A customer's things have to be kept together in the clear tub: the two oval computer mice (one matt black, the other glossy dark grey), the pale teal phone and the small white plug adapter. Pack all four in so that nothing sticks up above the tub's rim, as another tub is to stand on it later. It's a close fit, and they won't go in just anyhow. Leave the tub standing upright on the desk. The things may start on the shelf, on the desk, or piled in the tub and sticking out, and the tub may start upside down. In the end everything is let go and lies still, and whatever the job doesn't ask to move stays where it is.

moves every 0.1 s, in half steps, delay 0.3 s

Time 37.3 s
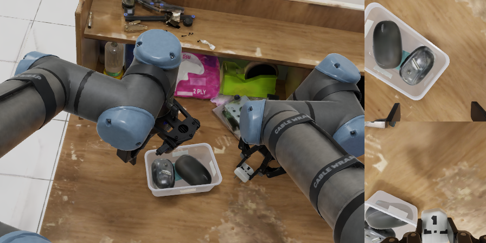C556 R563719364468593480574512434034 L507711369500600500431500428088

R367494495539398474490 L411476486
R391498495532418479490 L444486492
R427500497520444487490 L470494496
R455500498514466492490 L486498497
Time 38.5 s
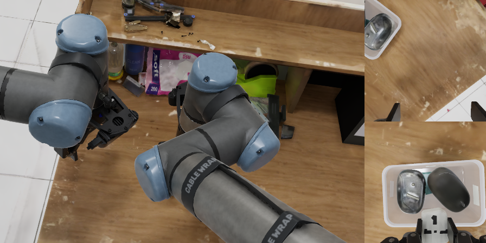C556 R532716363500600500599500517034 L481704365500600500431500427088

hold
hold
hold
hold
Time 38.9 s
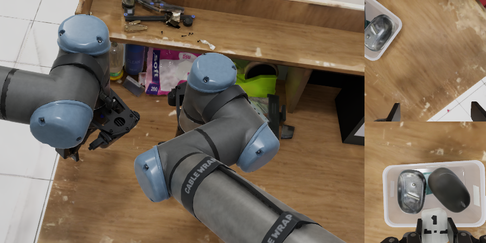C556 R531716363500600500599500517034 L482704365500600500431500427088

R499518503
R498536505
R497556503
R499572503
R498568501
R500560500
R500552500
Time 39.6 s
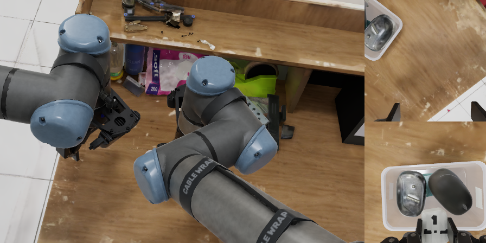C556 R531719363500600500599500517034 L482704365500600500431500427088

R500544500
R500532500500500500514
R500522500500500500509
R500514500500500500509
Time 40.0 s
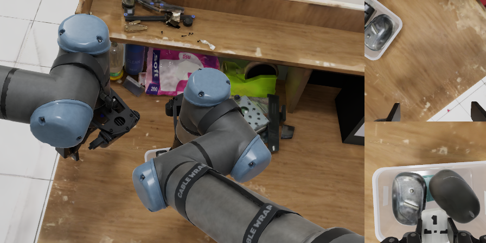C556 R531727364500600500599500517034 L482704365500600500431500427088

R502508499500500500509
R502500499500500500509
R502492499
R500470500
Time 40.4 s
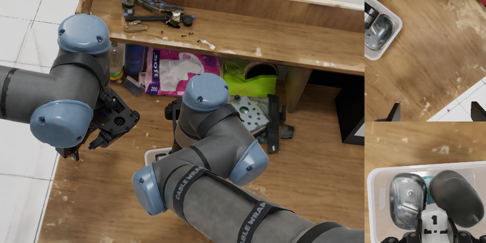C556 R531729364500600500599500517040 L482704365500600500431500427088

R500450500
R503412497500500500540
R505384491500500500540
R510380487500500500540
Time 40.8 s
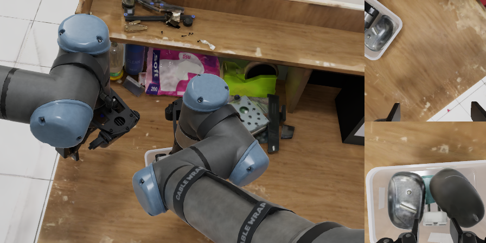C556 R531729363500600500599500517043 L482704365500600500431500427088

R511384484500500500540
R510414487500500500536
R507444490500500500522
R505466496500500500507
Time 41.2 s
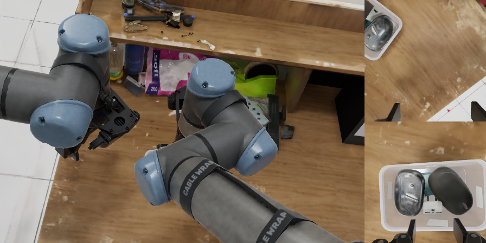C556 R532718363500600500599500517059 L482704365500600500431500427088

R501482497500500500505
R502490499
R500492500
R500494500
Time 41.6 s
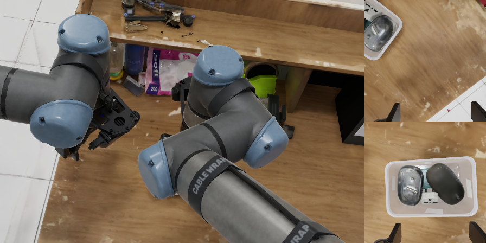C556 R533710361500600500599500516086 L482704365500600500431500427088

hold
hold
hold
hold
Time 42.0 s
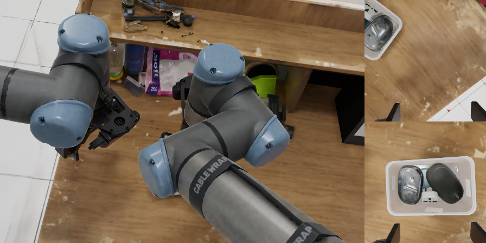C556 R533709361500600500599500516088 L482704365500600500431500427088

hold
hold
hold
hold
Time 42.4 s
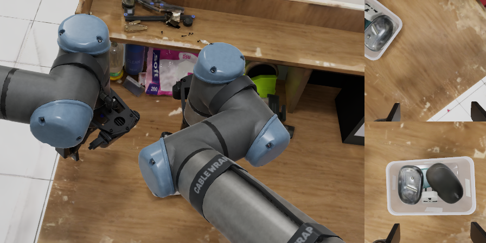C556 R533709361500600500599500516088 L482704365500600500431500427088

hold
hold
hold
hold
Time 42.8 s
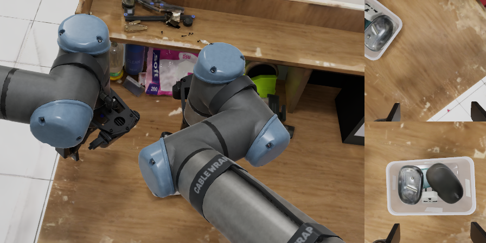C556 R533708361500600500599500517088 L482704365500600500431500427088

hold
hold
hold
hold
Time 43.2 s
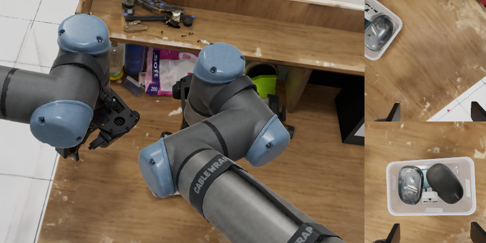C556 R533709361500600500599500517088 L482704365500600500431500427088

done
